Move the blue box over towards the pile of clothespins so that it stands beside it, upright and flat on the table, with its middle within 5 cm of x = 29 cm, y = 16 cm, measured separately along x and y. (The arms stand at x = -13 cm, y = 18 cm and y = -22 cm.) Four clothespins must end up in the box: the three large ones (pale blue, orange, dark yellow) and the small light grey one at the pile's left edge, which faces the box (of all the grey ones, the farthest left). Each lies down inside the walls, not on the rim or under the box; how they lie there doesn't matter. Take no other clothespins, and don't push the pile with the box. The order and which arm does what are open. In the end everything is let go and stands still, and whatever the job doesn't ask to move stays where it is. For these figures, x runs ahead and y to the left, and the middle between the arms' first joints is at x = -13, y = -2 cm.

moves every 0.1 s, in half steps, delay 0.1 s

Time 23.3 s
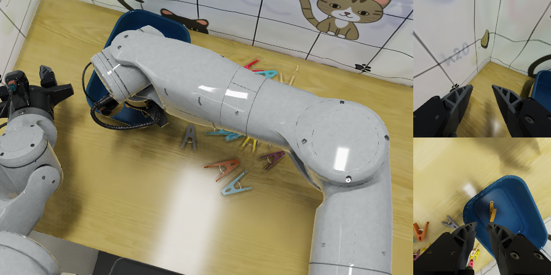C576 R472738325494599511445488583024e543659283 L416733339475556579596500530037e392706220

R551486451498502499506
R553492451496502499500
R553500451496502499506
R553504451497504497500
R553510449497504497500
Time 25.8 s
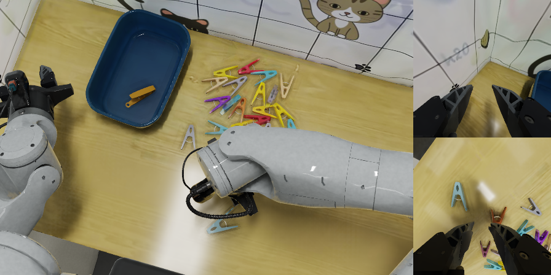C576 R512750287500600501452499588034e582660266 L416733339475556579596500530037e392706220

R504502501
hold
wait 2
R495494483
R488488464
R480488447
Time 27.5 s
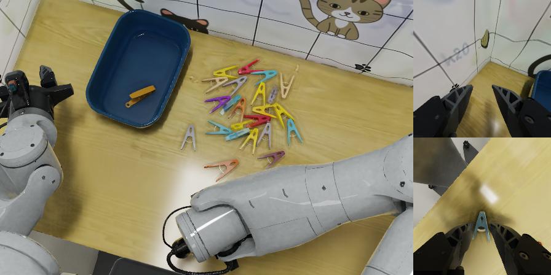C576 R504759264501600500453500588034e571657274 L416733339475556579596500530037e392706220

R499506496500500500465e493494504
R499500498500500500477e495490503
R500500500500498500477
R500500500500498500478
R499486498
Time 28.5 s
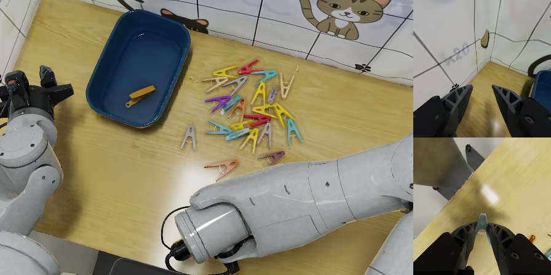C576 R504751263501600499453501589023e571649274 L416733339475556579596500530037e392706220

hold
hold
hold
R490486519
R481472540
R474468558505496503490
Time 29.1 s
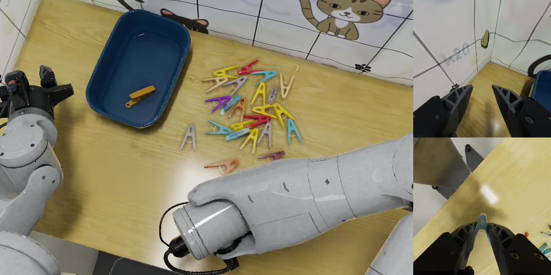C576 R503748265501600499453501588023e569645274 L416733339475556579596500530037e392706220

R473472563507494502490e466442503
R473476565507494502490e461442502
R476478568509494502490
R479480563509496502490
R475480562509494502490
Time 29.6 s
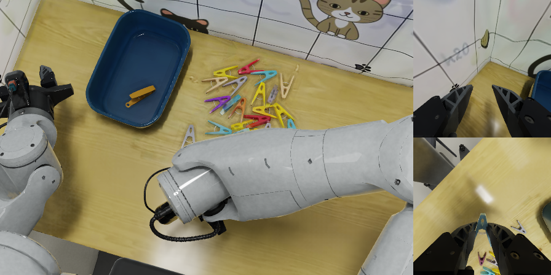C576 R496742280498600504448495585023e562634275 L416733339475556579596500530037e392706220

R471482563507494502490e469476502
R472482565507494502490
R475484564506494500490
R475486562506494500490
R473488563507496502490
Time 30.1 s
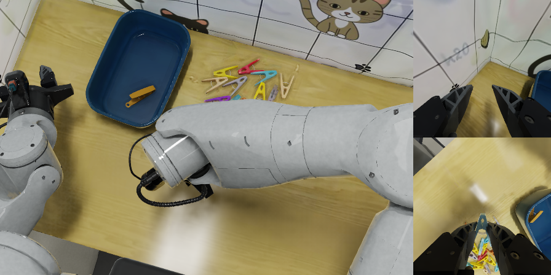C576 R489738296495599509443490582023e555630276 L416733339475556579596500530037e392706220

R473488563507496502490
R473490563507494502490
R471492563507494502490
R473494563507494502490e480520511
R472498561507494502490e481524513
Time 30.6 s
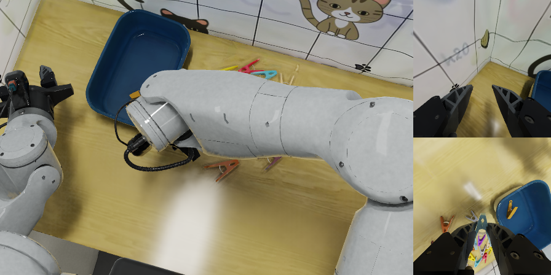C576 R482735313493599515439483577023e548630277 L416733339475556579596500530037e392706220

R468500558505494503490
R470500559505494503490
R472504561507496502490
R474508560506496500490
R471514557504494501490
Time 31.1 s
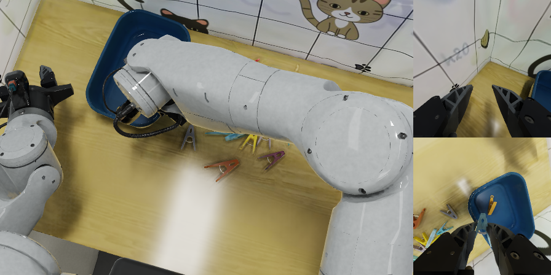C576 R475735328489597521435477573023e542635280 L416733339475556579596500530037e392706220

R474516558504494501490e470544512
R477526556506496500490e472552511
R470532551505496503490
R473538540503496503490
R484538533
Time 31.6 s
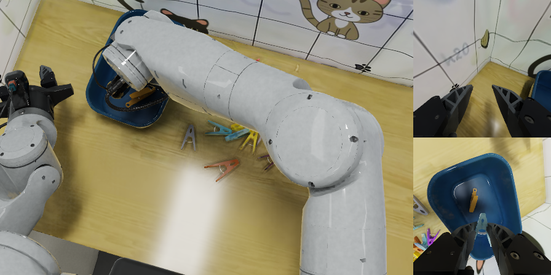C576 R468740343487596525431473567023e533645283 L416733339475556579596500530037e392706220

R492528519502500499490
R494526510e497536503
R496526507e499538502
R492528502
R497516503
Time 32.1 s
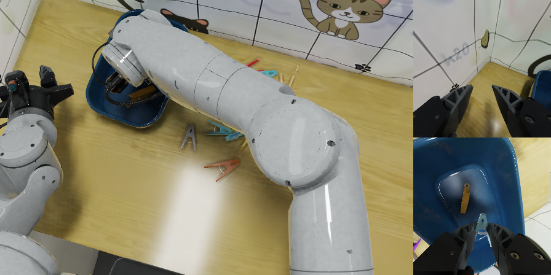C576 R466747348487595527431472566023e529653283 L416733339475556579596500530037e392706220

R498514499
R500514500
R498516501
R498514501e504524501
R500512500e508524500
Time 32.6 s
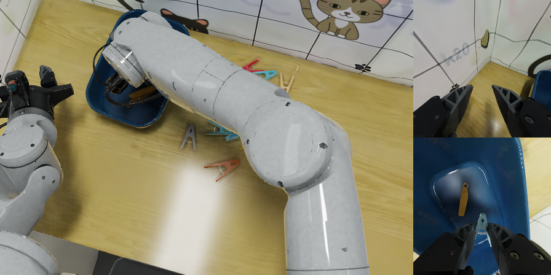C576 R466750349487595527431472566023e528657283 L416733339475556579596500530037e392706220

R497510497
R500508500499500502514
R500510500498500501512
R502506499500502500509
hold
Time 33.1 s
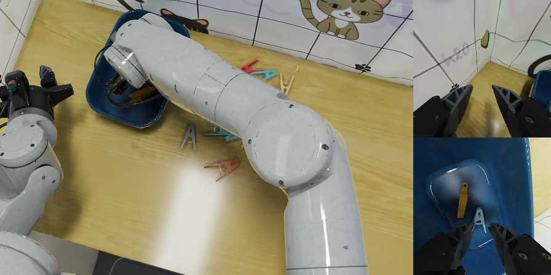C576 R466752349487595526431472566033e529660283 L416733339475556579596500530037e392706220

hold
hold
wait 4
R504478499
R510454497
R519438485498500501500
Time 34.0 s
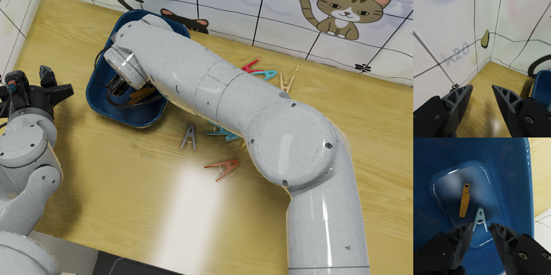C576 R467750348487596527431472567033e531658283 L416733339475556579596500530037e392706220

R527438468496502501500
R535450458494506500500e564470498
R538464455492506500500e561482495
R536478449490508501500
R542486448491508498500
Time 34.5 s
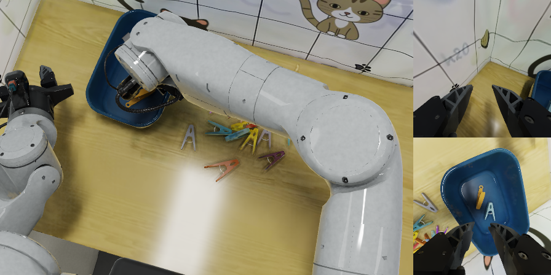C576 R475739339489597522434476571033e543650283 L416733339475556579596500530037e392706220

R542492448491508498500
R542496448491508498500
R542500446491508498505
R542504446491508498505
R544508447491508498500e550510485
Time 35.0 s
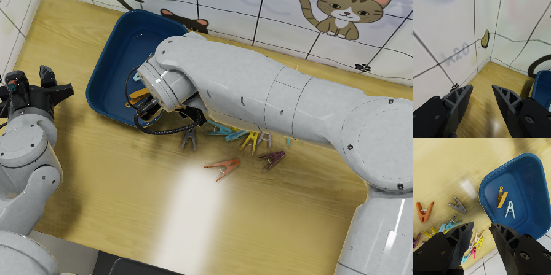C576 R486738326492598516440483578036e555647280 L416733339475556579596500530037e392706220

R546512447491508498500e550514485
R539516444489508499500
R539516444491508498500
R544520445491510498500
R542522446491510496500
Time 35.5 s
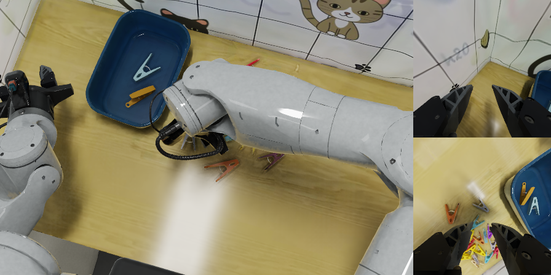C576 R497741313495599510446489583037e566648276 L416733339475556579596500530037e392706220

R539522451491508496500
R531520459491508498500
R520514474494506500500
R515514478493504498500
R515514478493506498500
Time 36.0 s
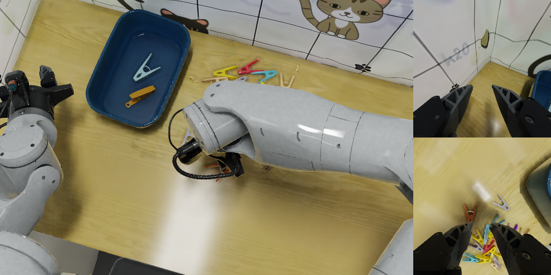C576 R505745304498600504452496587037e572650273 L416733339475556579596500530037e392706220

R515512478493506498500e513516495
R509508485
R503508489
R504508491
R506508490
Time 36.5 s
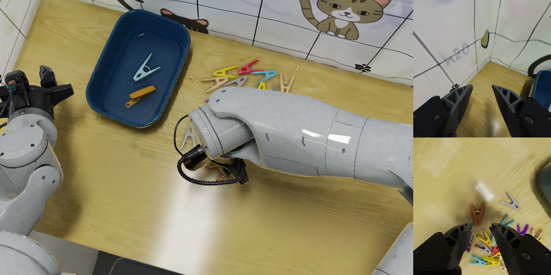C576 R508748300499600501454499589037e574652272 L416733339475556579596500530037e392706220

R506510490
R506510492498502499500
R504508493
R504508493
R502506493
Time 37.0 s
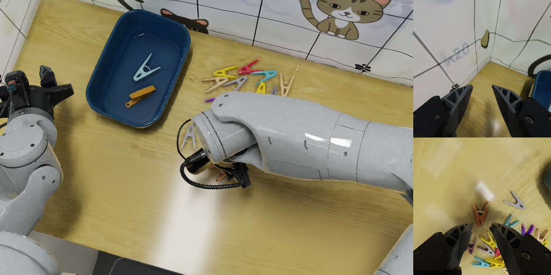C576 R509749299500600500455500589037e575653272 L416733339475556579596500530037e392706220

R503504495
hold
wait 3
R497518497
R497536495
R498546494
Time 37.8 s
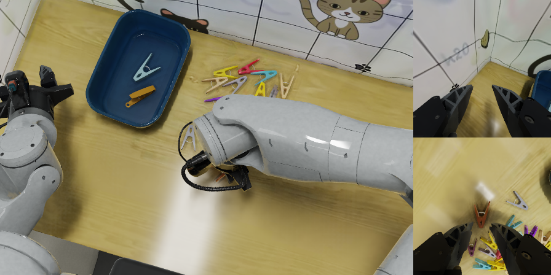C576 R510752298500600500455500589037e575654272 L416733339475556579596500530037e392706220

R499548496
R497538497
R497526497
R498512501500500500462
R500504500500500500462
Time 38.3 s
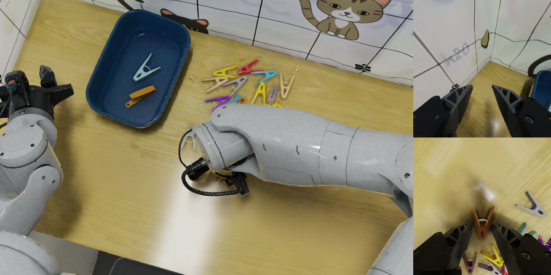C576 R509761297500600500455500589030e574659272 L416733339475556579596500530037e392706220

R498500501500500500477
R498500501500500500479
R498500501500500500479
R498500501500500500479
R498486501
R500470500
R499446502
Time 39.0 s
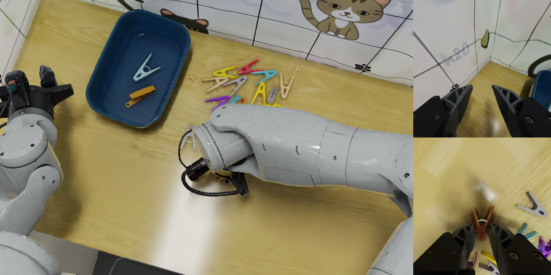C576 R509760297500600500455500589021e574659272 L416733339475556579596500530037e392706220

R501430504
R500454506
R500482506
hold
hold
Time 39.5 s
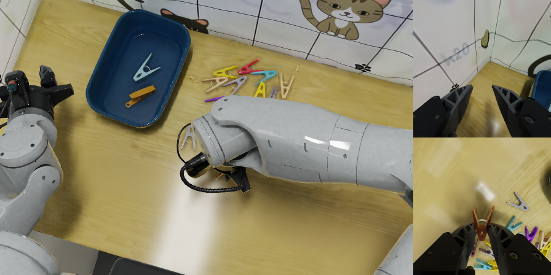C576 R509750297500600500455500589021e575653272 L416733339475556579596500530037e392706220

R485482514501498502490
R468466529502494501490
R454462545507486502490
R451466548507482504490
R449470550509480504490
R449474550509480504490
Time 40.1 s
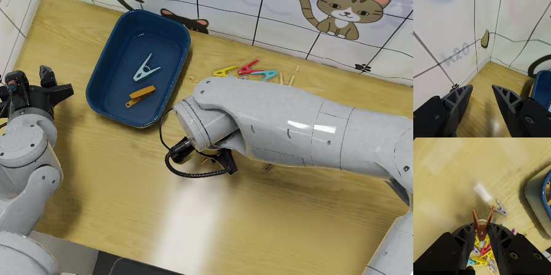C576 R500744305497600503446496584021e569650275 L416733339475556579596500530037e392706220

R449476549509480504490
R449478549509480502490
R447478549511480501490
R447480549511480501490e460510514
R447484549509480502490e460514514
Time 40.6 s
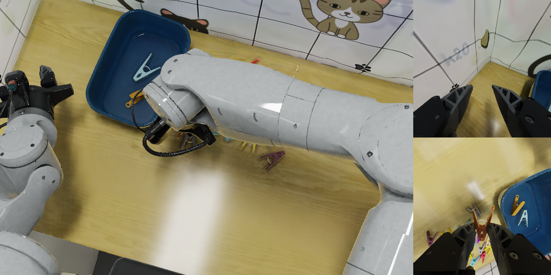C576 R488738317494599511431488572021e558648279 L416733339475556579596500530037e392706220

R444490546507480504490
R444492548509480502490
R444492548511480501490
R442498548511480501490
R444502548511480501490
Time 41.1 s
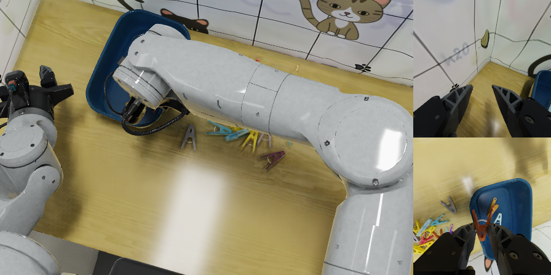C576 R474736330490598517419482556021e546650282 L416733339475556579596500530037e392706220

R448512547511480501490
R450520546508482500490e447532503
R456530538508482500490e453538502
R461532527506484500490
R479524514504490499490
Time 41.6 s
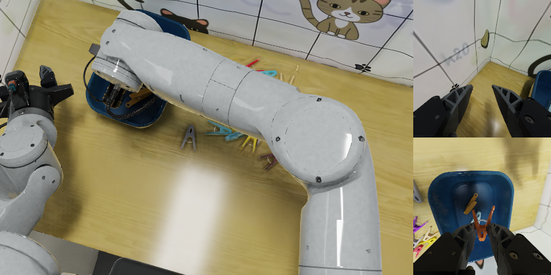C576 R461740341486596524411477539021e534656283 L416733339475556579596500530037e392706220

R488524509
R490526509502496499490
R491526506
R495516503e496524499
R496514501e499524498
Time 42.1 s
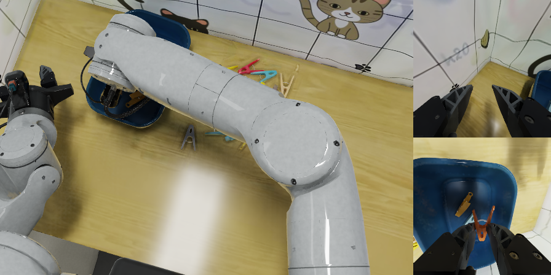C576 R458745344485596526409477535021e529660283 L416733339475556579596500530037e392706220

R493516498
R498514501
R498512501
R498512501
R498510501
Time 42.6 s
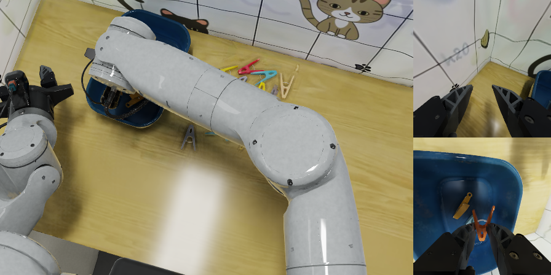C576 R458748344485596525409476535021e529664283 L416733339475556579596500530037e392706220

R498510499500498500514
R498510501500498500513e501518498
R500506500500500500511e503516497
R497504497
hold
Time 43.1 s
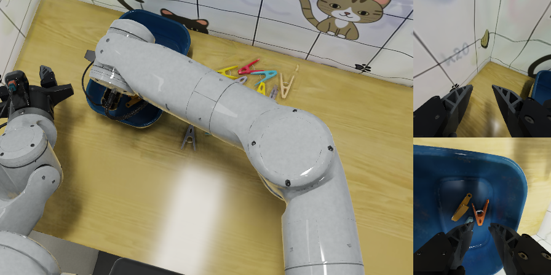C576 R457750344485596525409476534033e529666282 L416733339475556579596500530037e392706220

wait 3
R503478495
R506456490502500499500
R517444477504496499500
R528444466503494495500
R537454459502494493500
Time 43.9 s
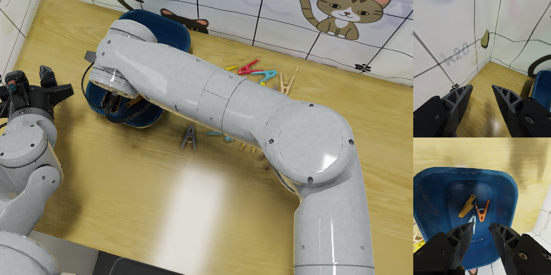C576 R460743340486596526409477534033e534662283 L416733339475556579596500530037e392706220

R536464456502492493500e553482499
R541476452500490492500e553490497
R539484451500492494500
R543490450502492491500
R545494449502490491500
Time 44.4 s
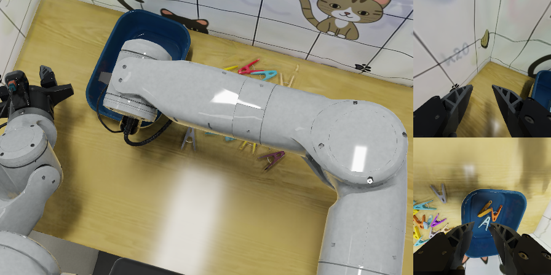C576 R470736329491596526405483527033e547657283 L416733339475556579596500530037e392706220

R547502451502492491500
R549508452501492489500
R548516452501492489500
R546520455502492491500
R541528460499492490500
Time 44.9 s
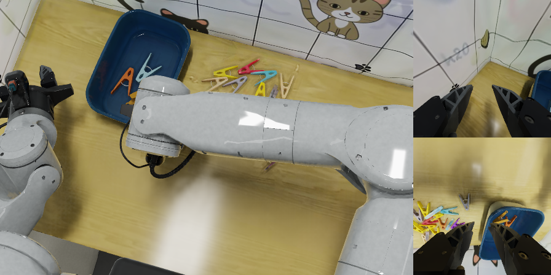C576 R481737316496596528403490520033e557654280 L416733339475556579596500530037e392706220

R536528470499492490500
R522520482500494494500
R516520490499496496500
R513524493499496496500
R513524493500494494500e492496502
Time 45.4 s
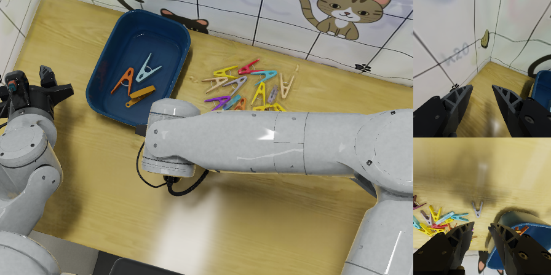C576 R488743311501596528401496515033e560654279 L416733339475556579596500530037e392706220

R507516494e492492502
R503512497
R502512499
R502514499
R502512499499498498500
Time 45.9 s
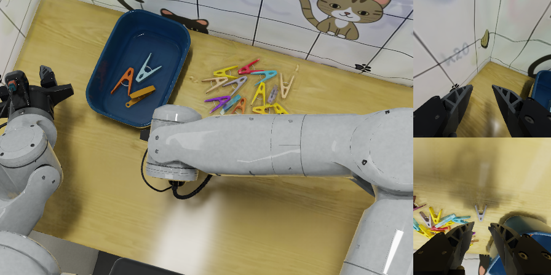C576 R489747311502596528401498513033e559654280 L416733339475556579596500530037e392706220

R502512499
R500512500
R502512499
R499510498
R499506498
